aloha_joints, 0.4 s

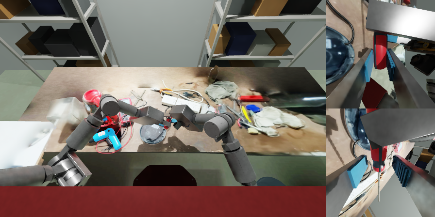R joints 112 -115 67 86 8 -75 52, 386 -27 140, 41 59 -70, 25 66 71, 45. L joints -106 -98 130 -94 -38 78 -31, 348 -9 140, 0 -73 -68, -24 -66 71, 21. Torso joints 258. Base. Head 0 57. Camera 61 0 736, 54 1 -84, 0 -100 -1
[-1.847, -1.716, 2.275, -1.637, -0.657, 1.354, -0.549, 0.29, 1.950, -2.000, 1.166, 1.508, 0.148, -1.316, 0.912, 0.61, 0.258, 0.000, 0.000, 0.000, 0.000, 1.000]

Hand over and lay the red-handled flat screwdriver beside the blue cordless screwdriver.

[-1.847, -1.716, 2.275, -1.637, -0.656, 1.354, -0.552, 0.00, 1.950, -1.996, 1.166, 1.556, 0.149, -1.354, 0.911, 0.62, 0.258, 0.000, 0.000, 0.000, 0.000, 1.000]
